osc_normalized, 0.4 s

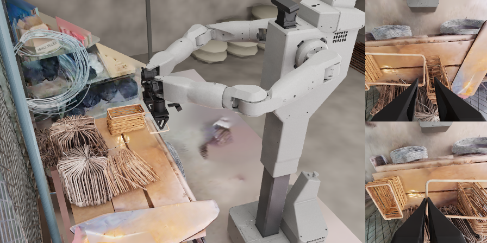R 711 -163 228, -1 0 -100, 3 100 0, 5. L 717 36 266, 0 1 -100, 1 100 1, 34. Base. Camera 1085 1522 1333, -25 -79 -56, -95 31 0

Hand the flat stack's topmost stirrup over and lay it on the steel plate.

[0.000, 0.000, 0.000, 0.000, 0.001, 0.003, 1.00, 0.021, -0.036, -0.049, -0.022, -0.014, -0.005, 0.40, 0.000, 0.000, 0.000]
